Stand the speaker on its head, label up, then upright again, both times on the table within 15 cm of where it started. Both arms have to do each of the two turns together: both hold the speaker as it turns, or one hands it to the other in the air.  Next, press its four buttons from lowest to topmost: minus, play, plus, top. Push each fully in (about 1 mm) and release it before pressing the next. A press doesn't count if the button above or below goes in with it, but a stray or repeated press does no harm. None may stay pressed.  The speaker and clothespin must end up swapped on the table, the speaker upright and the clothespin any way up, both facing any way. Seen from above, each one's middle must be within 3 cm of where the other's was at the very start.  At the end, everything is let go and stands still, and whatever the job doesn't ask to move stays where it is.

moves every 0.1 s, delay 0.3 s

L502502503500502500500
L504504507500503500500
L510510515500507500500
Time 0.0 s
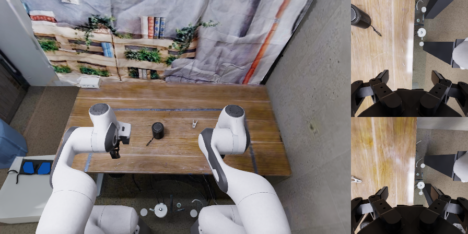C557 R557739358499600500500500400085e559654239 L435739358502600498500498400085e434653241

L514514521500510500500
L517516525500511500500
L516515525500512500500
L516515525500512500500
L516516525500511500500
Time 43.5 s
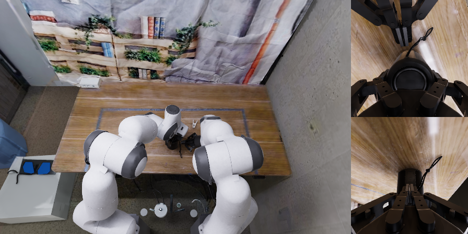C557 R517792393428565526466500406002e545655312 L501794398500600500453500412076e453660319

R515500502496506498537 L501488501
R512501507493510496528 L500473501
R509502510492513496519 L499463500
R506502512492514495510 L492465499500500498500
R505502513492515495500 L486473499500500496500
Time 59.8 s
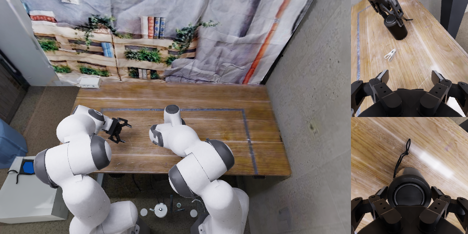C557 R501793398501600500415501447085e524660306 L435777398567574500465531412085e424654311

R499503501
R499501501
hold
hold
hold
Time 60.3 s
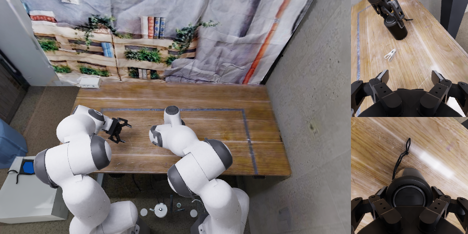C557 R501795398501600500415501447085e523661307 L435777398567574500465531412085e424654311

hold
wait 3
R500500500500500500460
R500500500500500500460
R500500500500500500460
R500500500500500500460
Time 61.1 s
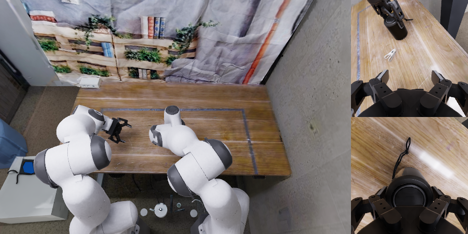C557 R501795398501600500415501447083e523661307 L435777398567574500465531412085e424654311

R500494501500500500460
R500489501500500500460
R505483505
R510481508
R519488517
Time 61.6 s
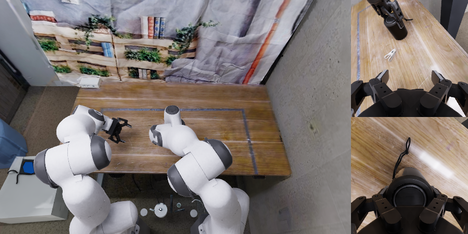C557 R501794398501600500415501447077e523661307 L435777398567574500465531412085e424654311

R522494522
R525499526
R522499525
R522498525
R522498525
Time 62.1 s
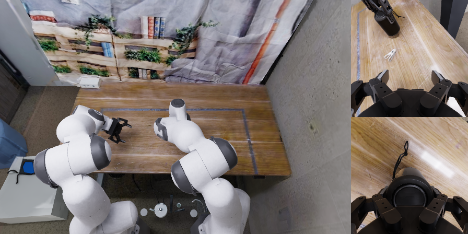C557 R509789406501600500415501447077e526660309 L435777398567574500465531412085e424654311

R523498526
R522499525
R522498525
R523498526
R523498526
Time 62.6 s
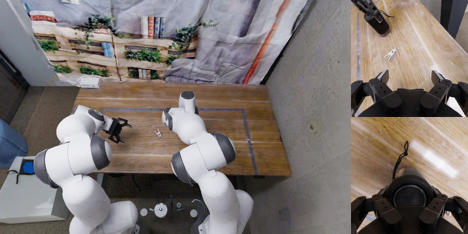C557 R522789418501600500415501447077e527664317 L435777398567574500465531412085e424654311

R521498524
R512498515
R509499512
R509500512
R513500514
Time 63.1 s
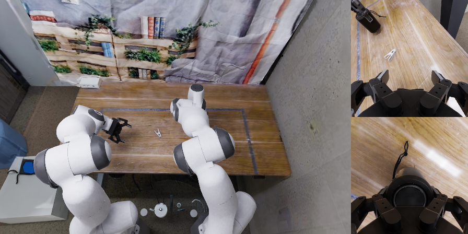C557 R534789430501600500415501447077e529670326 L435777398567574500465531412085e424654311

R509503510
R503505505
R500505502
R501504503
R501503502
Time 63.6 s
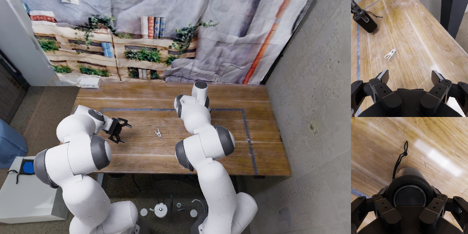C557 R539791435500600500415500447077e530673330 L435777398567574500465531412085e424654311

R500505501
R500503501
R500501501
R501500501
hold
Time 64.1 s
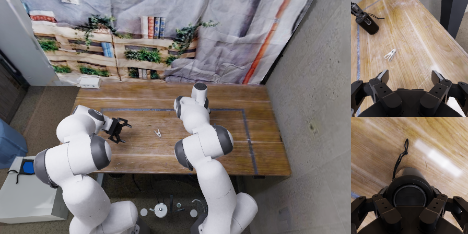C557 R539794436501600499415500447077e529675331 L435777398567574500465531412085e424654311

hold
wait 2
R501500501500500500514
R501500501500500500508
R500496501500500500508
R500493501
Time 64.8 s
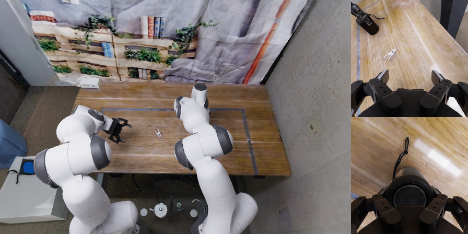C557 R539795436500600500415500447077e529675332 L435777398567574500465531412085e424654311

R499481499
R500471498
R501459496
R503456494
R505455490
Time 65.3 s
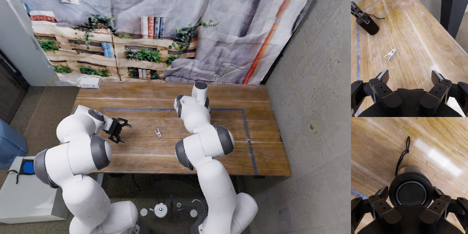C557 R539790437500600500416500446085e530673330 L435777398567574500465531412085e424654311

R506456488
R505467489
R504478492
R502493495
R500498497
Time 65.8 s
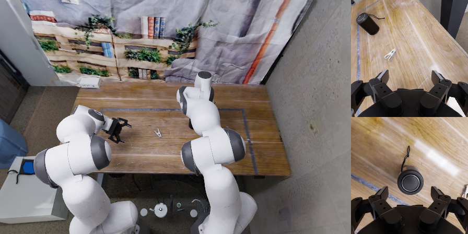C557 R541768434500600500416500446085e535664322 L435777398567574500465531412085e424654311

R500500497
R501499498
R501499498
R500499499
R500499498
R500499498
R500499499
R500499499
R500499499
R500499499
R500499498
R500499499
R500499499
hold
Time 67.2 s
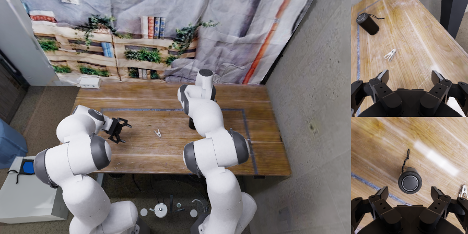C557 R541765433500600500416500446085e537662320 L435777398567574500465531412085e424654311

hold
hold
hold
hold
hold
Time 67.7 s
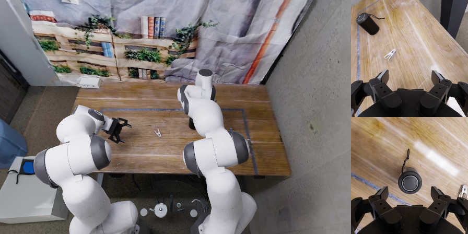C557 R541765433500600500415500447085e537662320 L435777398567574500465531412085e424654311

hold
hold
hold
hold
hold
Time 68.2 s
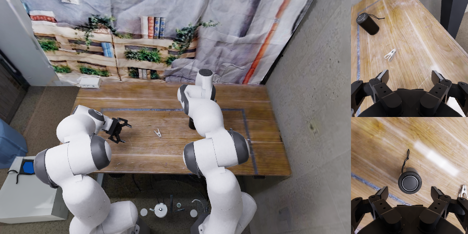C557 R541765432500600500415500447085e537662320 L435777398567574500465531412085e424654311

done
